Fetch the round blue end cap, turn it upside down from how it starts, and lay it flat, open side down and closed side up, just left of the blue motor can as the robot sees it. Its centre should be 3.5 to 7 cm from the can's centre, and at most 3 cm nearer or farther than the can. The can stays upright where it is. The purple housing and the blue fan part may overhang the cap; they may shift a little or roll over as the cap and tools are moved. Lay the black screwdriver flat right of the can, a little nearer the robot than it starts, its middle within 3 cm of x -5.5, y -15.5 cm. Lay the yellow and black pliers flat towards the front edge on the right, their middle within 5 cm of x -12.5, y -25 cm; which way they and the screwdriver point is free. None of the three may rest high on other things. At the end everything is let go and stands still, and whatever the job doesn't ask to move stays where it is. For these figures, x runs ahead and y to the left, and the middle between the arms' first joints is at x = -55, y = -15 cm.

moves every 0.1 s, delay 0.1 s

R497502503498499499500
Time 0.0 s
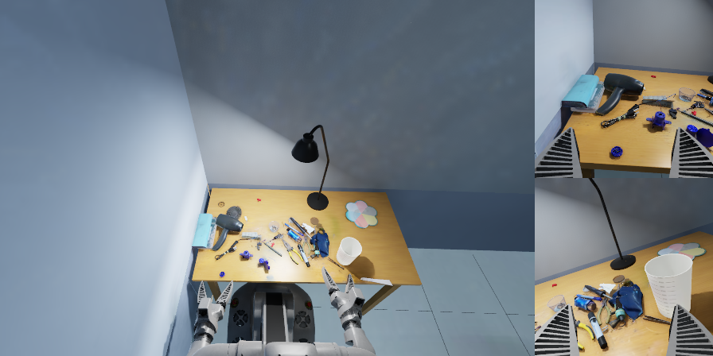C547 R588774355503535594595528487119e571740193 L454780345503540592599490501119e466719186

R494504506497497498500
R487505514494494496491
R482508519491491495491
R476508526490488493486e530575578
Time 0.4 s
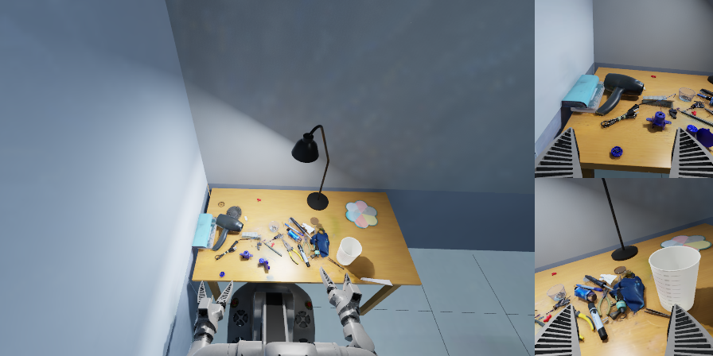C547 R585778358499543590597524490112e575749202 L454780345503540592599490501119e466719186

R475508530489487492491e521578611
R475507533490487490487
R476505536490486490492
R476507537488485489486e667448592
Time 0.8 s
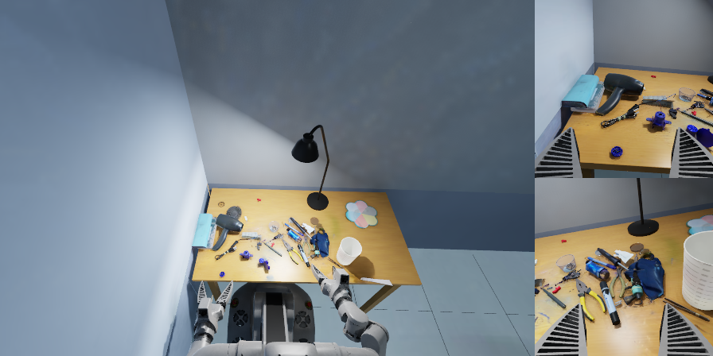C547 R574784366489558581599516502094e587772235 L454780345503540592599490501119e466719186

R478513537485485488491e688398599
R479525535480484485487e669374619
R488536537475486481492e628370639
R507540544474489477486e587373647
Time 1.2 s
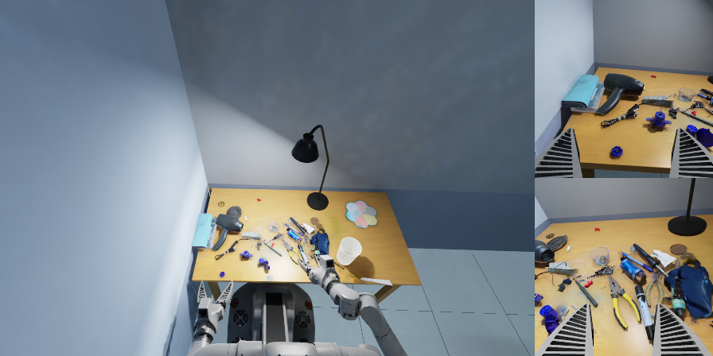C547 R554784374471564572596516524076e618765259 L454780345503540592599490501119e466719186

R532536556476493474491e549383642
R542531565477495473486e519393633
R540525571478494473491e492407629
R532520574478492474487e468417627
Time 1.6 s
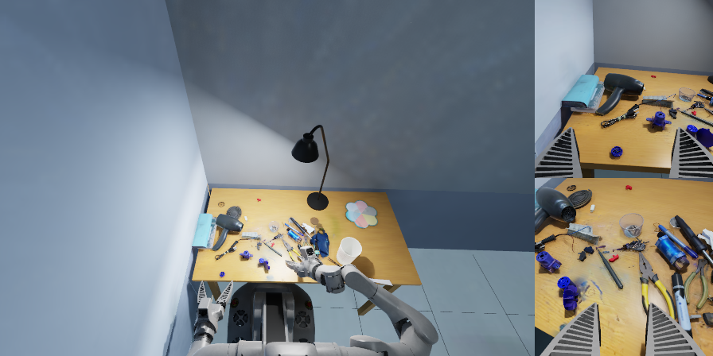C547 R542795378468579552591511540057e630747291 L454780345503540592599490501119e466719186

R522514575479488474492e446423624
R509507573481486476484e430428615
R497500567483484480489e415434600
R492495554488487485495e422447573
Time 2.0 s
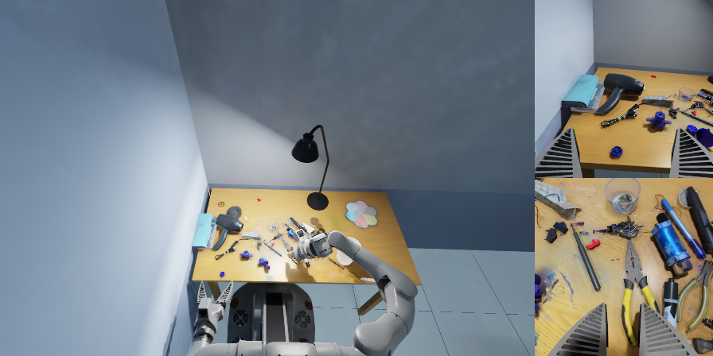C547 R544806393479594529587504548037e619733320 L454780345503540592599490501119e466719186

R490498538492490489500e433462548
R490496521497494495500e462477524
R493499508500497498500
R500500503
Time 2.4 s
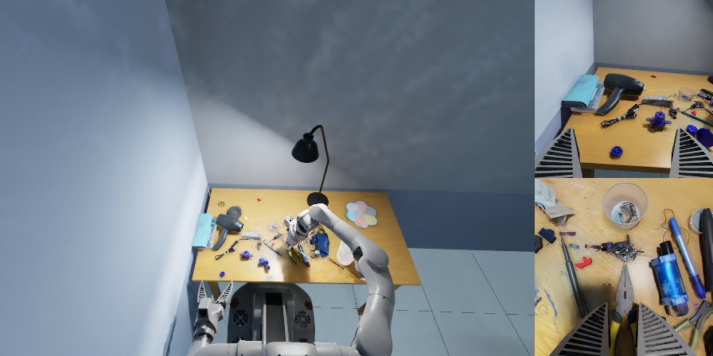C547 R541807405488598517582500558034e599721337 L454780345503540592599490501119e466719186

hold
hold
R501499502
R501499502
hold
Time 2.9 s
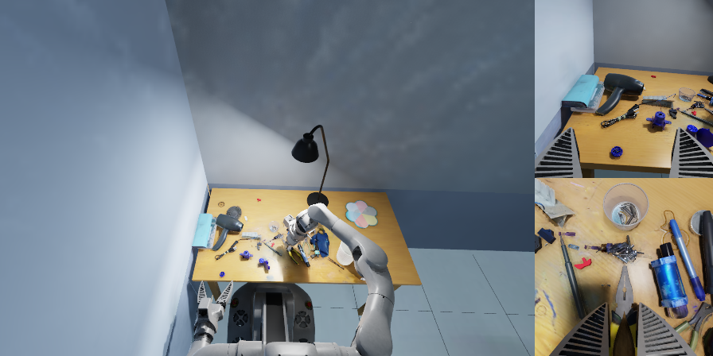C547 R541807406488598517581499558034e599721338 L454780345503540592599490501119e466719186

hold
hold
R499504501
R499508501
R498513500499501501500
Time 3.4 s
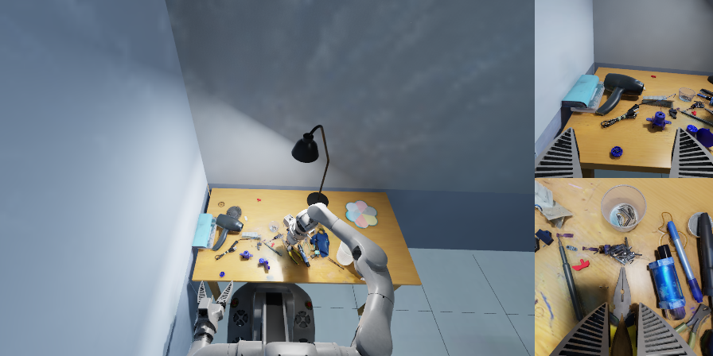C547 R541808406489598518581499558034e599721338 L454780345503540592599490501119e466719186

R498515500e503494501
R498513500e504490501
R497501507
R500500500500500500500
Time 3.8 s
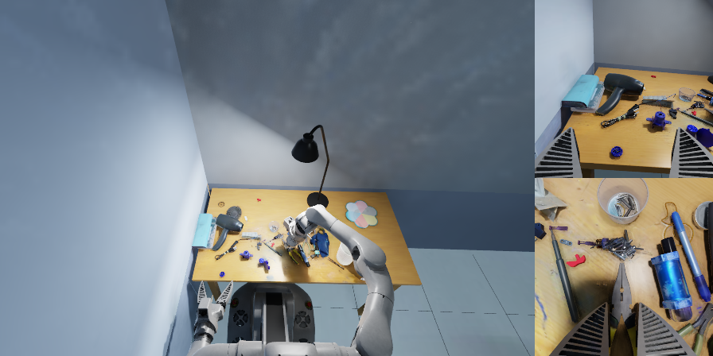C547 R541812406489598517582499558034e598721338 L454780345503540592599490501119e466719186

R500500500
hold
hold
hold
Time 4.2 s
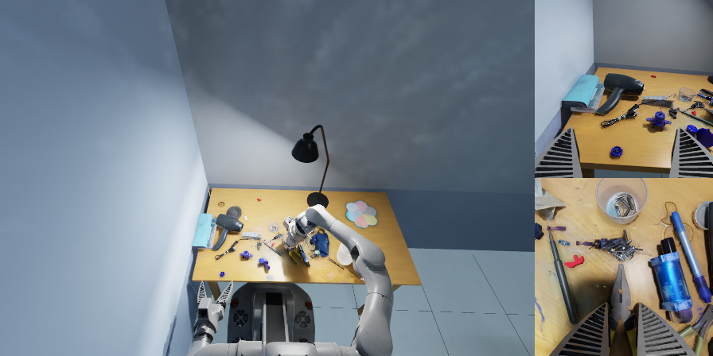C547 R541813406489598516582499558034e598721338 L454780345503540592599490501119e466719186

hold
R498499501501500501500
R496498502
R496501503
R496504503501501501500e504490502
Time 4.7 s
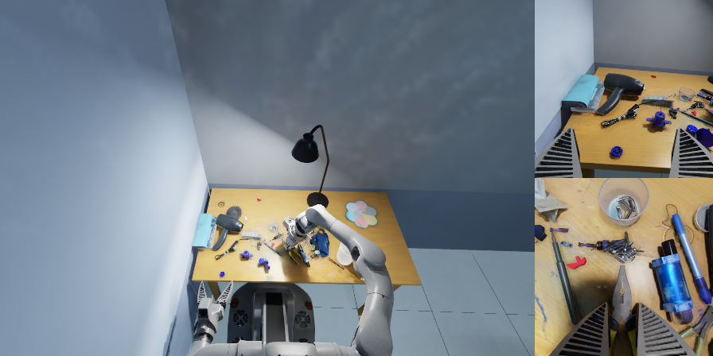C547 R541812406489598517581499558034e598721338 L454780345503540592599490501119e466719186

R496504502e506487502
R496498505
R496500503
R498505500
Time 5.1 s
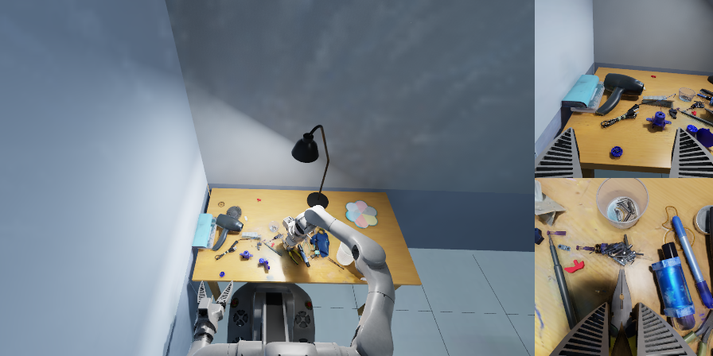C547 R540814407488598518582499557034e599718338 L454780345503540592599490501119e466719186

R499506500e501493501
R499506500e502491502
R496498503
R500500500
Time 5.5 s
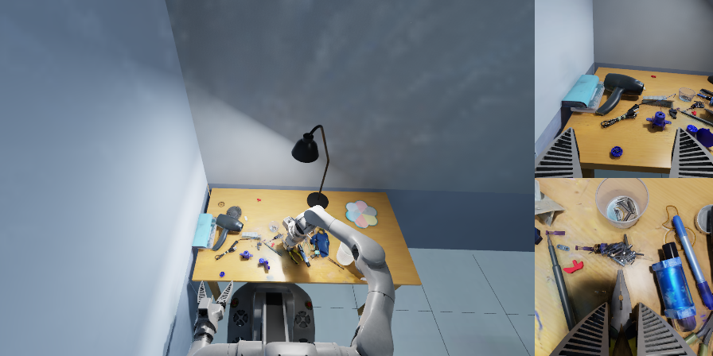C547 R540815408489598518582499557034e599717338 L454780345503540592599490501119e466719186

R500500500
hold
hold
hold
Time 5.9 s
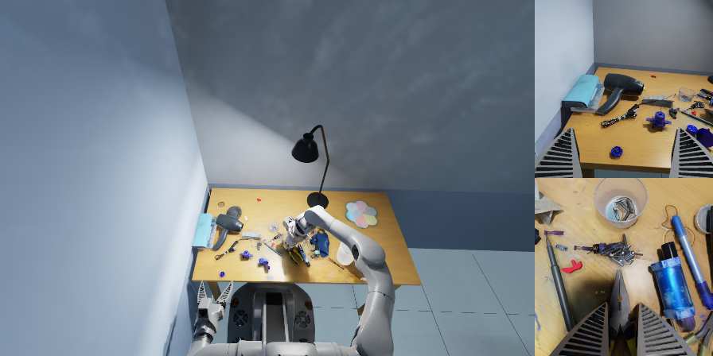C547 R541815408488598518582499557034e599718338 L454780345503540592599490501119e466719186

R499501498
R497501497
R497501497
R496501497e500491502
R496502497e501490502
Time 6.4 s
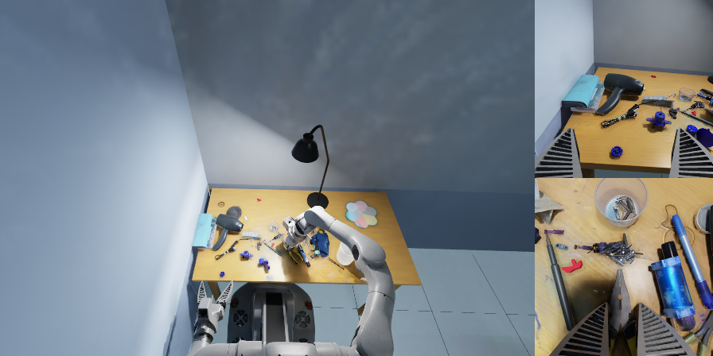C547 R541815407489598518582499558034e599717338 L454780345503540592599490501119e466719186

R496498502
R496500501
R498502499
R499502500
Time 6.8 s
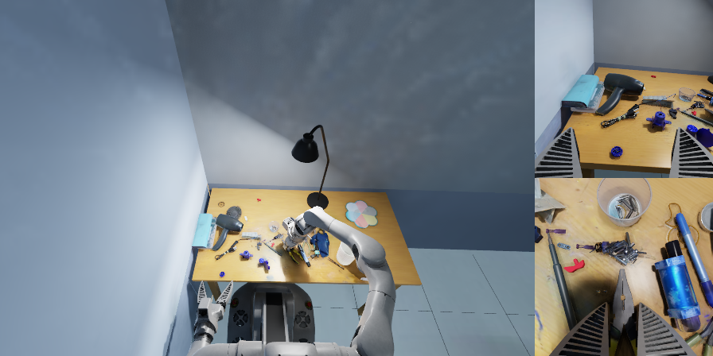C547 R540815407488598518582500557034e600715339 L454780345503540592599490501119e466719186

R500502500e499495501
Re499495501
hold
hold
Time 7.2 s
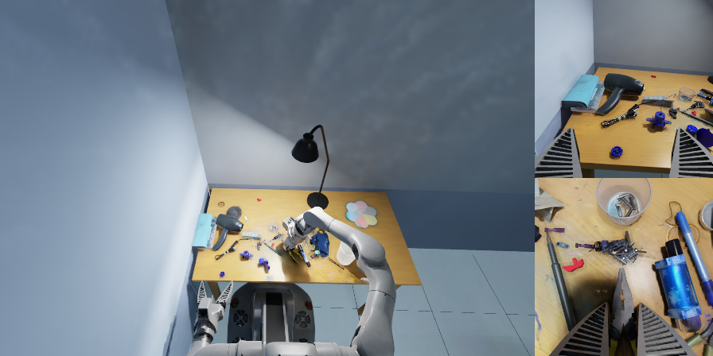C547 R540816407488598518582500557034e600715339 L454780345503540592599490501119e466719186

hold
hold
hold
hold
hold
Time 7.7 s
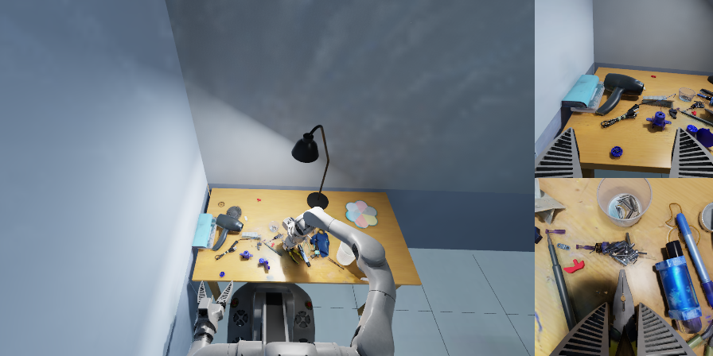C547 R540816407488598518582500557034e600715339 L454780345503540592599490501119e466719186

hold
R500500499500500499475
R499500499500500499475
R500500500500500500484
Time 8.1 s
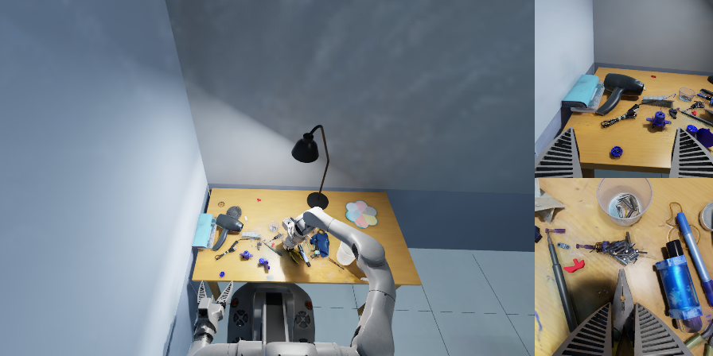C547 R540816407488598518582499557025e600714339 L454780345503540592599490501119e466719186

R501500501500500500484
R501500501500500500484
hold
hold
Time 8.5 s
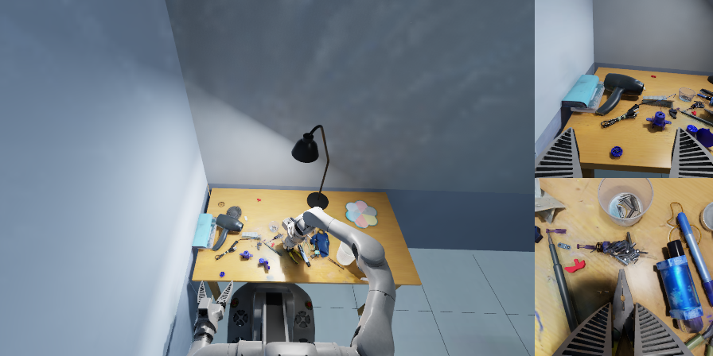C547 R539816407488598518582499557025e600714339 L454780345503540592599490501119e466719186

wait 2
R500497500
R500495500
R500487498500499500490
R500480495500498500490
R500480489500492500490
R500484483500487500490e513480498
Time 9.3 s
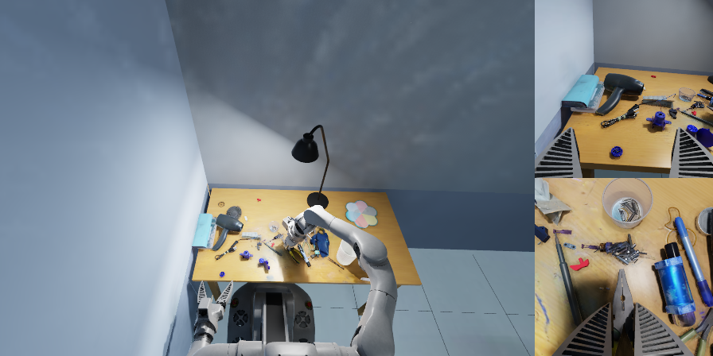C547 R540811406488598517580499560025e601711339 L454780345503540592599490501119e466719186

R500489477500484500490e516480496
R500491478501482500490
R500494476500481501490
R503497472499481500490
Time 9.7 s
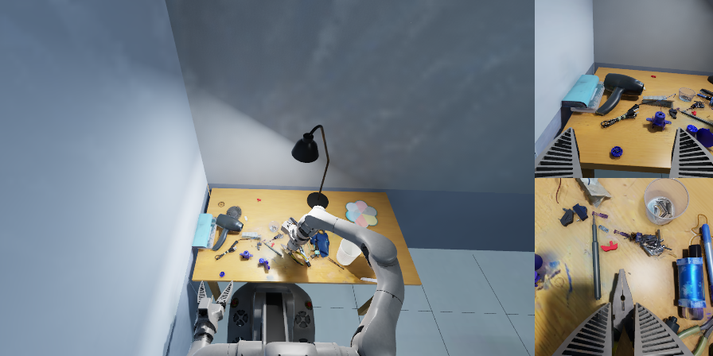C547 R539807397484598515563499577025e607706337 L454780345503540592599490501119e466719186

R503498471499481500490
R502498471499481500490e515482493
R500500473500481500490e514482493
R498497477501481501490
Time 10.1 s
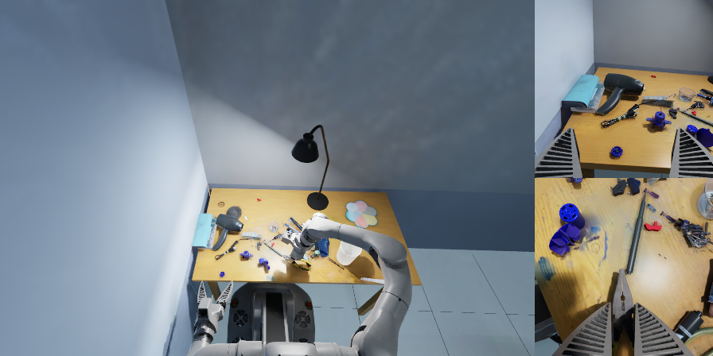C547 R540808385482598508540500592025e613702334 L454780345503540592599490501119e466719186

R498500475500481501490
R499502474500481501490
R498503475500482501490
R498503478500485501490
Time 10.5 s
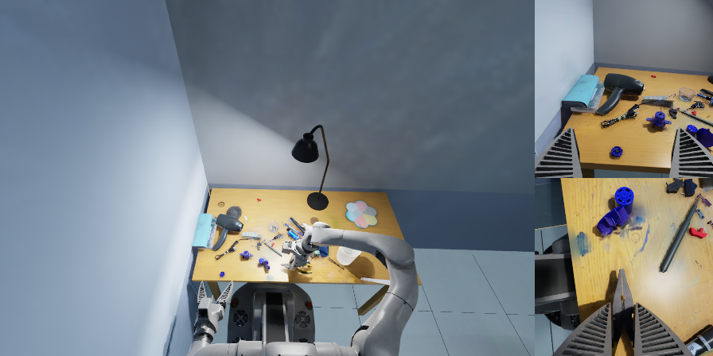C547 R541809376481598503514499599025e618698332 L454780345503540592599490501119e466719186

R498502485500489501490
R498504490500493501490
R498507493500495501490
R499508493499496500490
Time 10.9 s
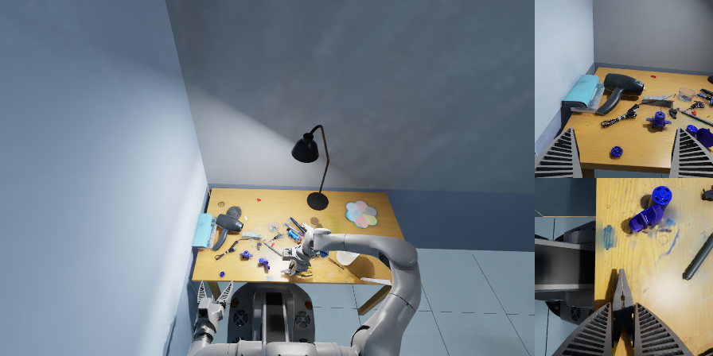C547 R540811370480598501499499600025e620696330 L454780345503540592599490501119e466719186

R499507493
R498507495
R499508496
R499509497e502509499
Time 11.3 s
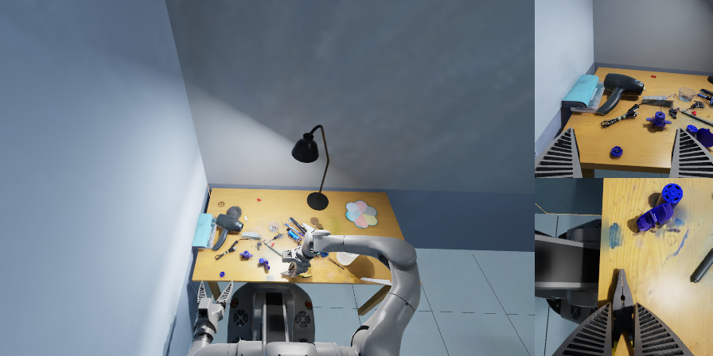C547 R540813369480598500497500600025e619697330 L454780345503540592599490501119e466719186

R499508498
R500506497
R500504498
R500503499
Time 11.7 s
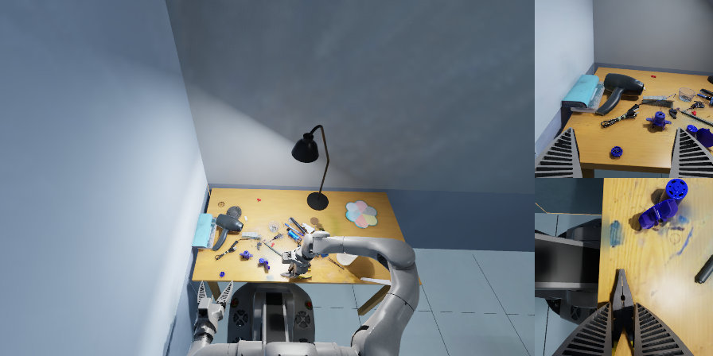C547 R540815369480598500496500600025e620699330 L454780345503540592599490501119e466719186

R500503499
R499502498
R499502498
R499502499
R499502499
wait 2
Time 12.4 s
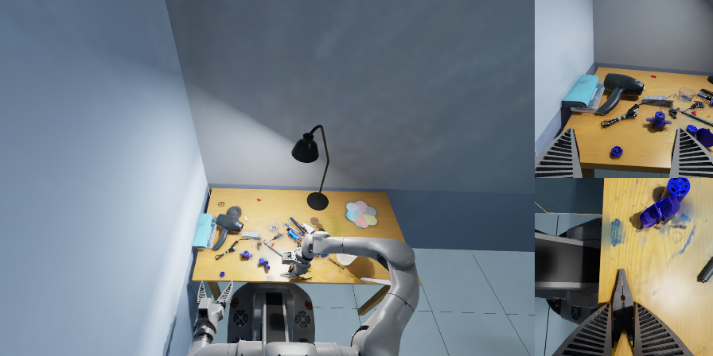C547 R540816368480598499497500600025e620700330 L454780345503540592599490501119e466719186

hold
hold
R499499500500499500507
hold
hold
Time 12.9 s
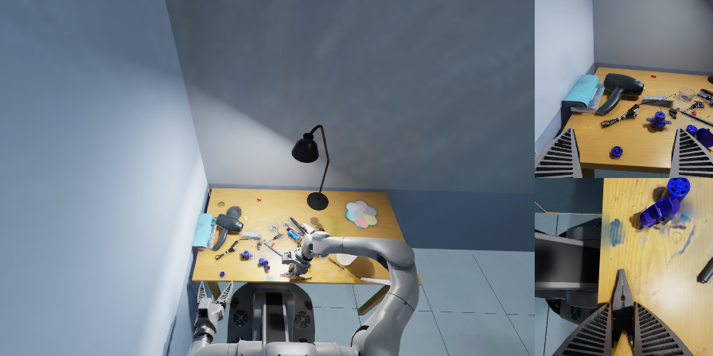C547 R540816368480598499496500600025e619700330 L454780345503540592599490501119e466719186

hold
hold
R501499500500500500514
R501499501500500500509
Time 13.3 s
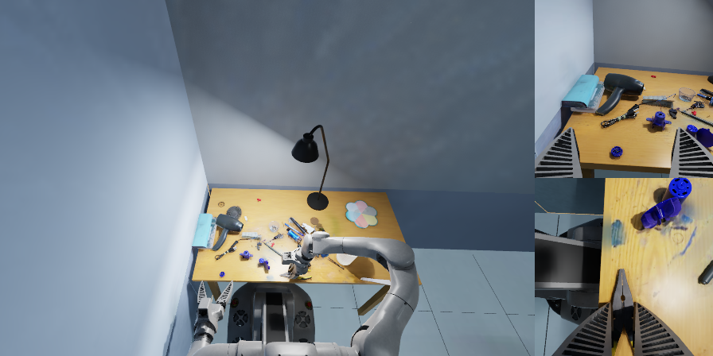C547 R540816368480598499496500600027e619700330 L454780345503540592599490501119e466719186

R502494500500500500506
R503490500
R503484502500501500500
R504479503500503500500
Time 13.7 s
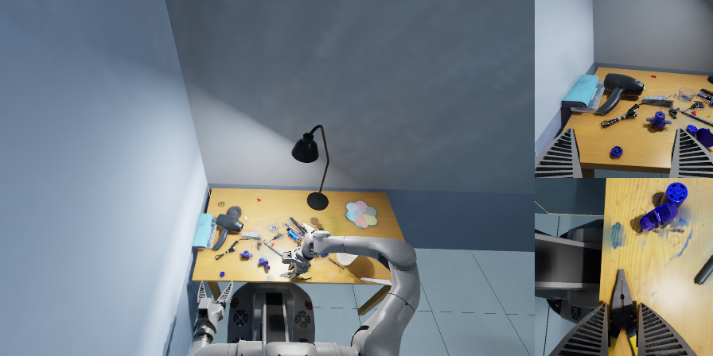C547 R540813369480598499496500600035e620698330 L454780345503540592599490501119e466719186

R498479510500507500500
R493482516500510500500
R487490524500515499500
R483497527500518499500
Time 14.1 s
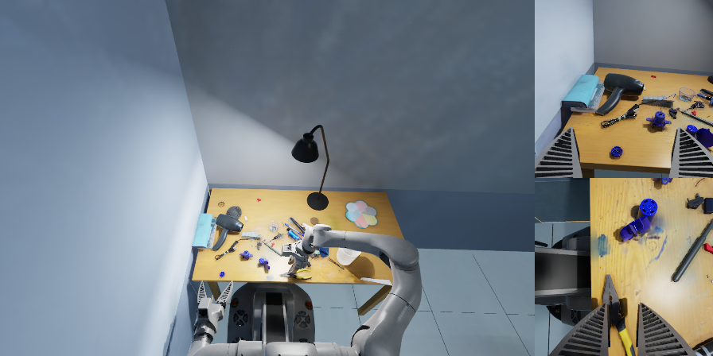C547 R538805375479598502507499600035e618696331 L454780345503540592599490501119e466719186

R482503526499519499491e472518516
R481504526499519499491
R481506525498519499494
R480505524498519500500
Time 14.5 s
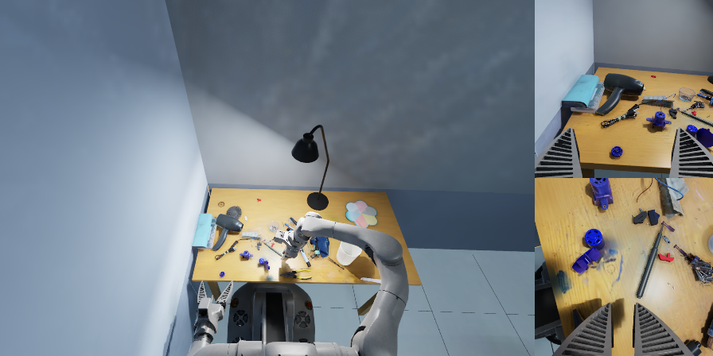C547 R530803388480598509533498594025e607701338 L454780345503540592599490501119e466719186

R481506523499518500500
R482508521499516499500e467502509
R486510514498512499500e473496507
R487505516500508500500
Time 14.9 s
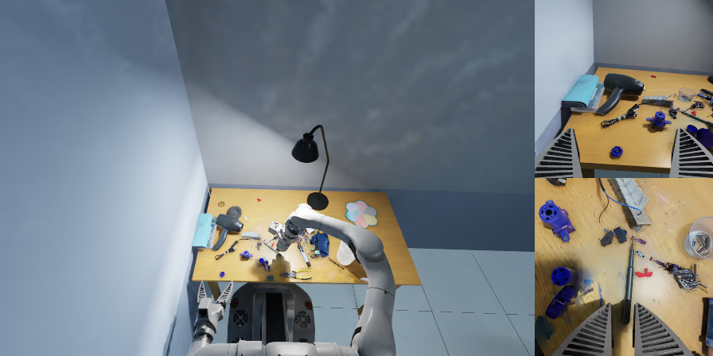C547 R523806397483598512555500583025e595705342 L454780345503540592599490501119e466719186

R492504509500504500500
R497507501
R499507496
R500505496e501496500
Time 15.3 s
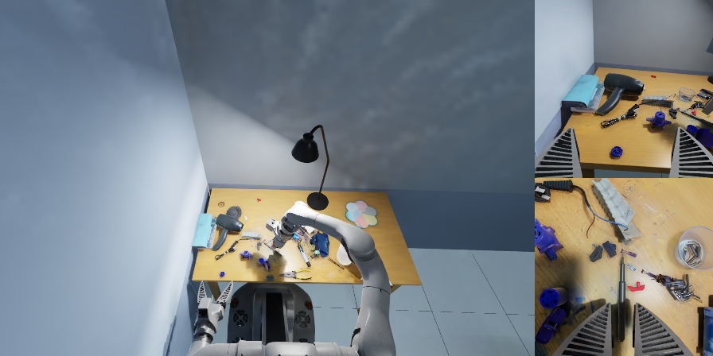C547 R521806401484598513559499580025e590704343 L454780345503540592599490501119e466719186

R500504497e502495500
R498499499
R499499498
R500501497
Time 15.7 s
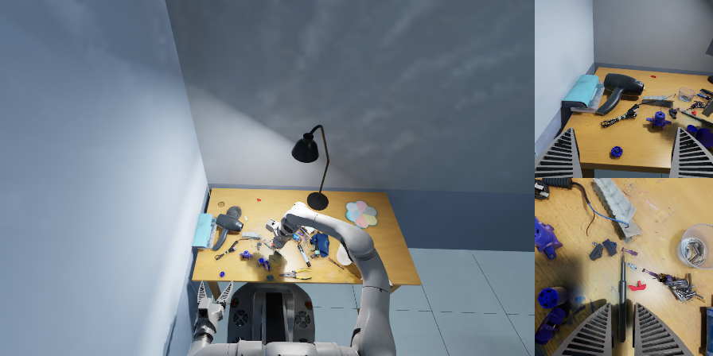C547 R521807401484598513559499580025e590703343 L454780345503540592599490501119e466719186

R500501499
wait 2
R500506500
R499511500
R498514501
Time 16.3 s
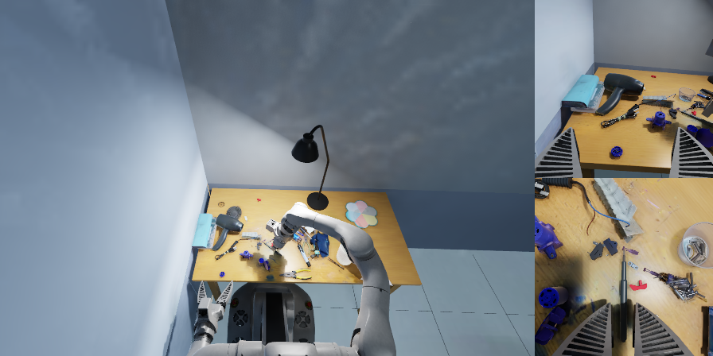C547 R521808401484598513560499580025e589704343 L454780345503540592599490501119e466719186

R499514501
R499511501
R499510500e500499500
R500509500e500497500
